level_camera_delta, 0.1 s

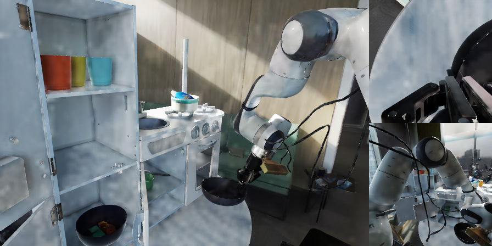R 267 506 835, -35 93 8, -85 -28 -45, 5. Camera 677, 1 26 96, 100 -4 0

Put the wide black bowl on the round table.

R507542510504499499495
